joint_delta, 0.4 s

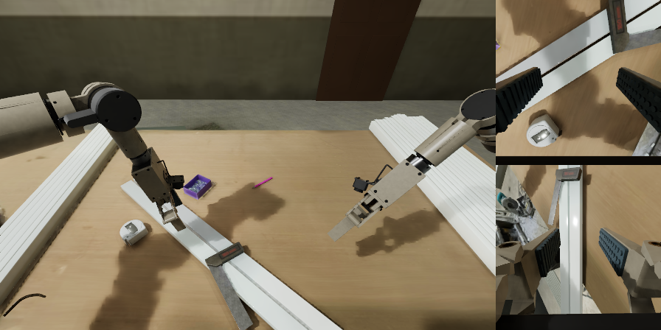R joints 25 64 137 67 -19 60 -36, 457 -189 176, -16 59 -79, 65 -54 -53, 44. L joints -33 90 20 -54 -129 78 23, 540 163 117, -2 -25 -97, -95 -31 10, 75. Base. Camera 169 -2 586, 77 0 -63, 0 -100 0

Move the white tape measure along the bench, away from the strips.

R500500500500500500500499 L546334501434500442699501 B500500500
